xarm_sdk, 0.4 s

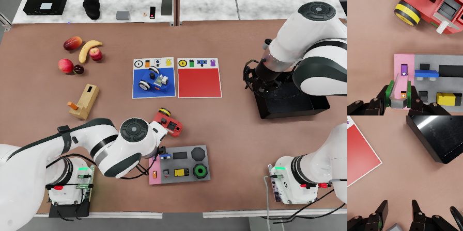R 304 -295 294, 1 0 -100, -54 -84 0, 42. L 63 130 145, -3 2 -100, 7 -100 -2, 37. Camera -56 18 936, 36 1 -93, 0 -100 -2
right.set_servo_cartesian([303.8, -295.4, 293.6, -179.9, -0.3, -32.7])
right.set_gripper_position(400)
left.set_servo_cartesian([62.9, 130.4, 144.7, -178.9, 1.5, 4.1])
left.set_gripper_position(346)

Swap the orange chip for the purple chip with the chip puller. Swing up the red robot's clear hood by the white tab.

right.set_servo_cartesian([304.0, -295.4, 293.8, -179.8, -0.3, -32.8])
right.set_gripper_position(394)
left.set_servo_cartesian([64.8, 130.4, 136.1, -178.1, 1.0, 3.6])
